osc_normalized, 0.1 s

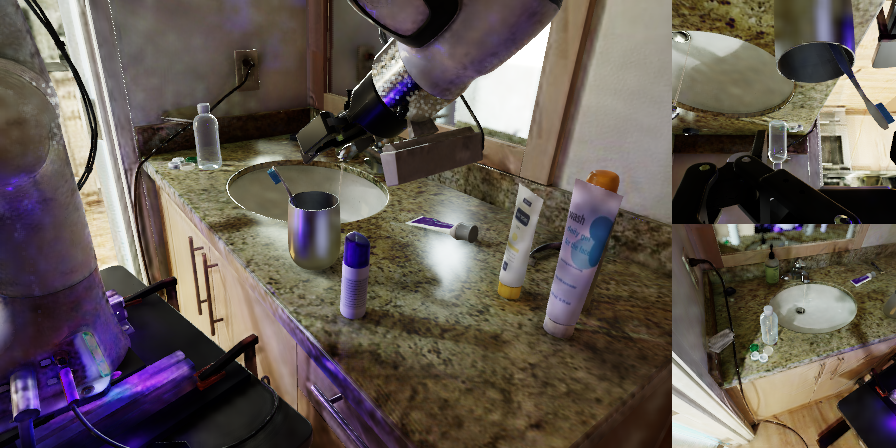R 334 -158 197, 13 77 -63, -99 17 1, 89. Camera -98 -572 379, 66 61 -44, 69 -73 1

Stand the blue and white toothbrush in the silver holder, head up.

done
